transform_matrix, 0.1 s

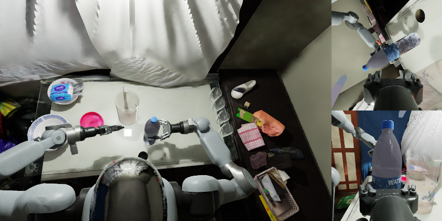R 343 -90 179, -3 99 -11, 100 3 -1, 75. L 344 54 239, 21 -96 -19, 42 26 -87, 55. Camera 7 -6 1165, 41 -17 -89, -7 -99 15
right matrix: 0.004 0.999 -0.034 0.343 0.109 0.033 0.993 -0.090 0.994 -0.007 -0.109 0.179; gripper: 0.075
left matrix: -0.885 0.415 0.210 0.344 -0.105 0.263 -0.959 0.054 -0.454 -0.871 -0.189 0.239; gripper: 0.055

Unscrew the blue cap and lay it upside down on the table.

right matrix: -0.016 0.988 -0.151 0.335 0.108 0.152 0.982 -0.069 0.994 0.000 -0.109 0.179; gripper: 0.035
left matrix: -0.818 0.537 0.206 0.343 -0.103 0.216 -0.971 0.045 -0.565 -0.816 -0.121 0.246
